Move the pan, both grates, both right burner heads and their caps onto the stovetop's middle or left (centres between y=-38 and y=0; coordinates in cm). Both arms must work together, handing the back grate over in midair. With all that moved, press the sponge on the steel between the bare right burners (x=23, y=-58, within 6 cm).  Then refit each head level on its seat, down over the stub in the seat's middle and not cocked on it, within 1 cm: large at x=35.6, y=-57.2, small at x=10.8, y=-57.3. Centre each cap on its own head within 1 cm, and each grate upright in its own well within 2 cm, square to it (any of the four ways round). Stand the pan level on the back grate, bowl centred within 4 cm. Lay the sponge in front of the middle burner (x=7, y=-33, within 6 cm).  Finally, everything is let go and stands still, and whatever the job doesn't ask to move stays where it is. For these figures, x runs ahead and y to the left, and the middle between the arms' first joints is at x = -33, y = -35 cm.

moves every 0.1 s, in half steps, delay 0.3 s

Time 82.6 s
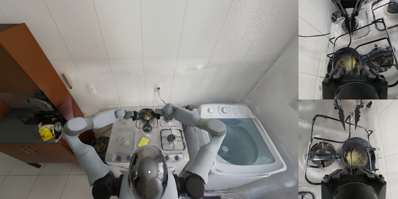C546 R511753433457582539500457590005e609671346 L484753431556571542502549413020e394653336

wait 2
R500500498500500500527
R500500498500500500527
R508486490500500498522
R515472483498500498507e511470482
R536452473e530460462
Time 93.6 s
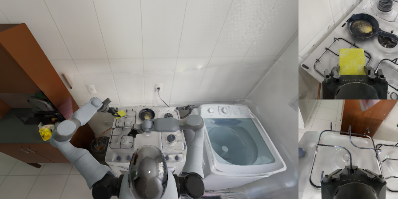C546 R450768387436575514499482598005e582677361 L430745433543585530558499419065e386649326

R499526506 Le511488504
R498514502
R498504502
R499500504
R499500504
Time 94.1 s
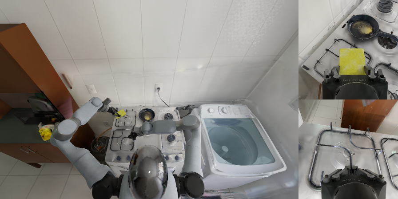C546 R450777387436576513499482598005e578681363 L430744433543585530558500418065e387648326

hold
hold
hold
hold
hold
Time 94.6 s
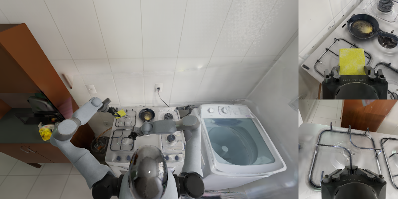C546 R450777387436575513500482598005e578681363 L430744433543585530558500419065e387648326

R500500500500500500527
R500498500500500500527
R514486498500500500521
R526472495500500500506
R554454492
R573444487498500498500
R602454492496502499508e583444455
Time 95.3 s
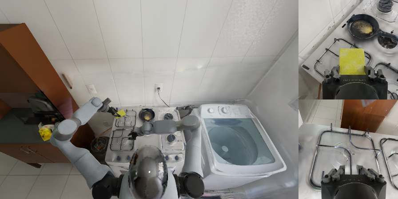C546 R452774387435575514500482598030e582678361 L430744433543585530558500418065e388648326

R619468493496504499508e594450445
R633488496493506495516
R631494495493506495512
R634498500493506497516
R632502499493506497511
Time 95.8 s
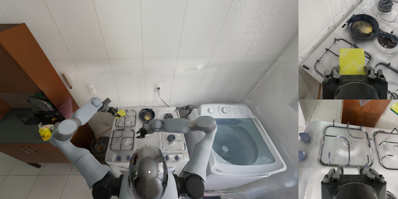C546 R477764386437576512501485599041e601669350 L430744433543585530558500418065e388648326

R632504501493508497516
R630502499493506497511
R632502501493506497516
R631502505493508497511
R633502507494510499516
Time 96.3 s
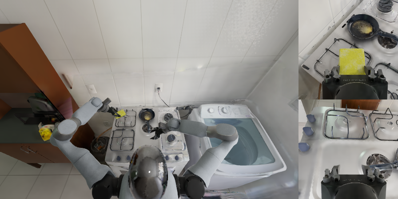C546 R511764386439579510505491599064e622667331 L430744433543585530558500418065e388648326

R633502507494508499511e551528420
R633504507493508497516e543530425
R630502509495508497512
R615506508496508499516
R603510506496508499510
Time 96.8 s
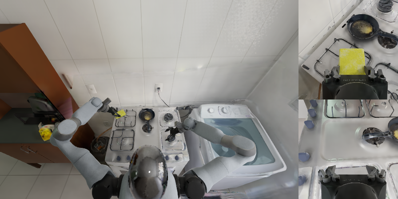C546 R544765386442581508509497599086e635671313 L430744433543585530558500418065e388648326

R568516504496506499506
R538516505
R514512499
R508508497
R501504496
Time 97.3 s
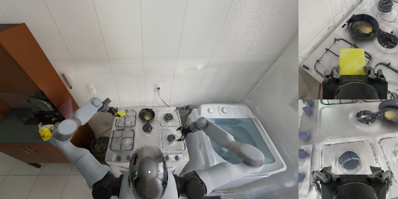C546 R565767387443582509513499599101e639674304 L430744433543585530558500418065e388648326

R501504496
R501504496
R501504496
R501502496
hold
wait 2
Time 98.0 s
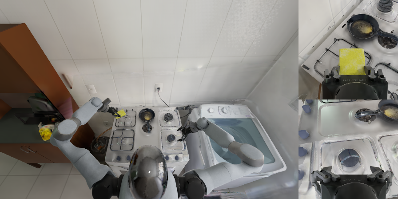C546 R566769387443582508514500599101e639675305 L430744433543585530558500418065e388648326

hold
R490512500
R480526500
R465542498
R459552497
R463548497
R469538497
R478528500
R482520501
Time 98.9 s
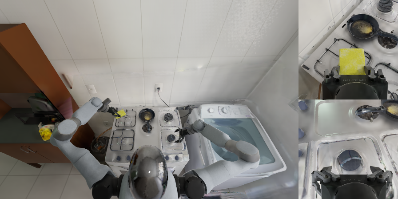C546 R559779387443582509514499599101e637675309 L430744433543585530558500418065e388648326

R489510504500500500464
R495502505500500500464
R497498505500500500473
R500502502500500500484
R500502502500500500484
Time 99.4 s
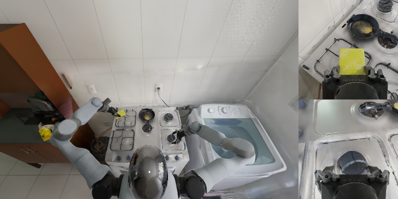C546 R555783387443582508514500599082e636676314 L430744433543585530558500418065e388648326

R500502502500500500484
R500490500
R500480500
R494468501
R489464504
R468464504
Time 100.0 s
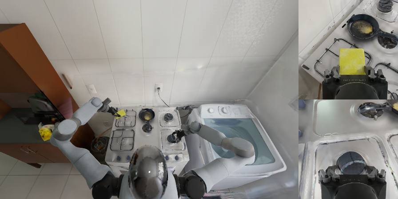C546 R556782387444582508514500599082e636675314 L430744433543585530558500418065e388648326

R454468502
R433474500
R421480502
R404486499
R396490496
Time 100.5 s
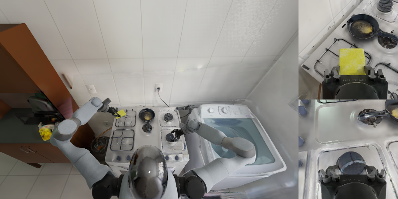C546 R548776388444582508515500599082e634673316 L430744433543585530558500418065e388648326

R381494493
R371496495
R366498492
R367496493
R375500494
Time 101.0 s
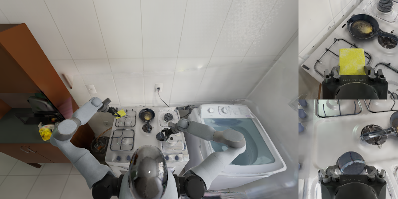C546 R521774388444582509515500599082e624672330 L430744433543585530558500418065e388648326

R386504496
R402510499
R413512499
R431520500e438498540
R445524502e443494533
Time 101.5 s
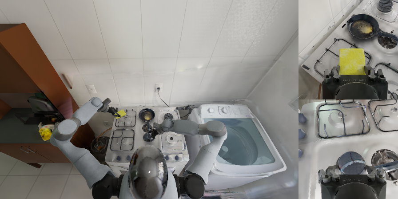C546 R492776387444582508514500599082e608673347 L430744433543585530558500418065e388648326

R472528503
R485528505
R494526503
R496520503e485496507
R498508502e489490504
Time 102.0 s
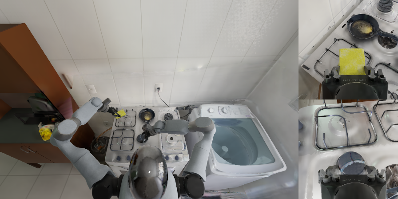C546 R481783387443582508514500599082e596675355 L430744433543585530558500418065e388648326

hold
hold
hold
R500498502500502500521
R500498502500500500521
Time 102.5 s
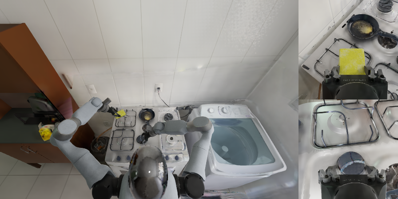C546 R480786387443582508514500599082e595676356 L430744433543585530558500418065e388648326

R500498500500500500517
R500498502500500500505
R508480499
R516462499
R535436504
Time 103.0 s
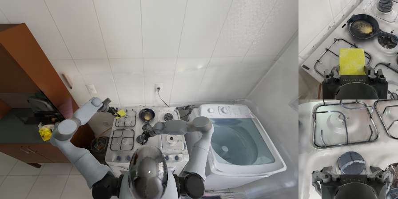C546 R480786387443582508514500599102e596674355 L430744433543585530558500418065e388648326

R548420506e540436460
R575428535502504502500e548442451
R600448557502506500500
R618470578502510500500
R615480587502510500500
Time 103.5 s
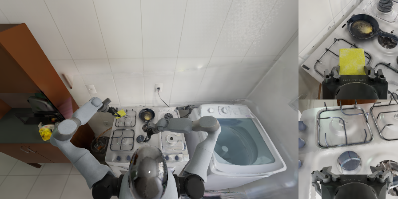C546 R491771389443582508513500599102e603666349 L430744433543585530558500418065e388648326

R616492589500510500500
R614492593502510500500
R619494594502510500500
R618494591500510500500
R620498592500510500500
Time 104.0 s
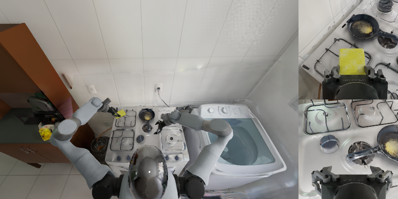C546 R519767408444582511520500598102e612663341 L430744433543585530558500418065e388648326

R618500591502510500500e505532507
R620500592502510498500e500536512
R616498591500510500500
R605500589502510500500
R596504582502510500500
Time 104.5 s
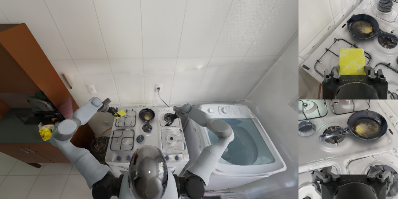C546 R548765429445582514525501597102e613668341 L430744433543585530558500418065e388648326

R562512560502506500500
R536518544502506500500
R509512519
R503504508
hold
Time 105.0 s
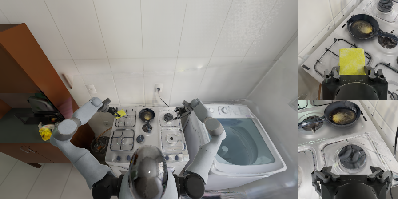C546 R567767446446582518531500595102e609676347 L430744433543585530558500418065e388648326

hold
hold
hold
hold
hold
hold
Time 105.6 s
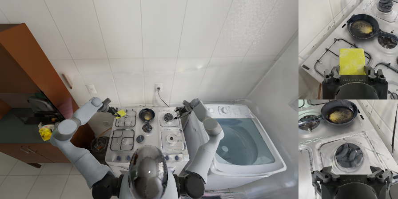C546 R568768447446582518531499595102e607678349 L430744433543585530558500418065e388648326

R490512500
R482524501
R472536501
R468540502
R468538504
R471536507
R473524509
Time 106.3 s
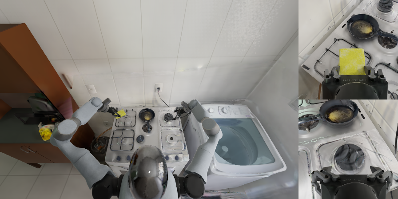C546 R563774447446582519531499595102e606680350 L430744433543585530558500418065e388648326

R475512509
R477502510
R477502510
R487502506500500500480
R496502503500500500480
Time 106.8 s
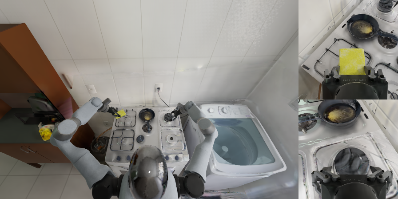C546 R556779449445582518531500595102e602684353 L430744433543585530558500418065e388648326

R502500500500500500485
R502500500500500500487
R502500500500500500487
R502500500500500500487
R500482498
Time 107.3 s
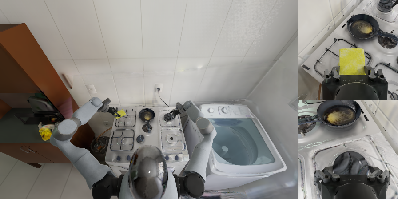C546 R554779450445582518531500595095e601683353 L430744433543585530558500418065e388648326

R500464498
R476448480
R454446461500496498490
R421460431498492500490
R402476418500492500490
R393490403498490500490
R389492404498490502490
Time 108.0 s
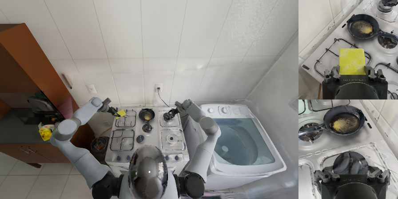C546 R546769444446582518530499595095e605675350 L430744433543585530558500418065e388648326

R392496406500490502490
R394496405500490500490
R393494403498490500490e504496497
R394494405498490502490e496500503
R392498406500490502490
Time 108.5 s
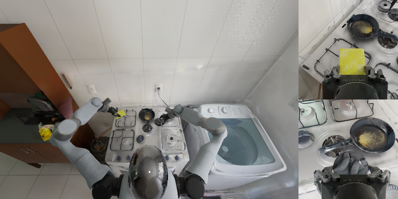C546 R520769421445582514524499597095e608668346 L430744433543585530558500418065e388648326

R396502405500492500490
R393504403498490500490
R398510405498490500490
R415526422498492500490e450496529
R431540433498492500490e448498530
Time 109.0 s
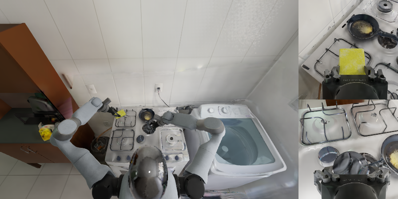C546 R494768400444582511519499598095e604667348 L430744433543585530558500418065e388648326

R467546465
R488542480
R501534496
R500528500e485500507
R500516502e487494504
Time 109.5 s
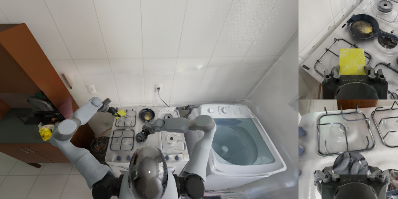C546 R479777387443582508514500599095e595668354 L430744433543585530558500418065e388648326

R503504504
R503498504
hold
hold
hold
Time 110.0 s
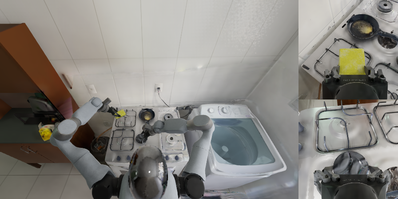C546 R479780387443582508514500599095e593670355 L430744433543585530558500418065e388648326

hold
R500500500502500500514
R500500500500500500507
R508482497500500500506
R516464499
R540446509
R556436516e540448460
